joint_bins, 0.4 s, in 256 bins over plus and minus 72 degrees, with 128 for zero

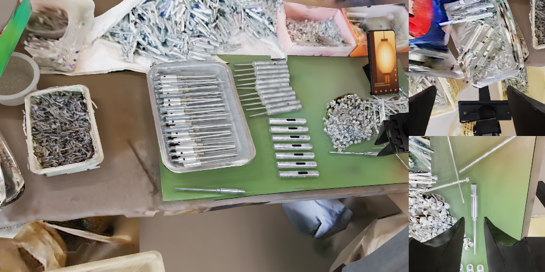R joints -35 109 79 -48 12 57, 309 -532 46, 5 -28 -96, -100 5 -6, 23. L joints 11 86 110 -87 5 10, 278 354 296, 46 -1 -89, -1 -100 0, 87. Camera -3 10 703, 45 -20 -87, -9 -98 18

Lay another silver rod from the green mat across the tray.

128 132 129 128 128 128 69 128 128 128 128 128 128 255
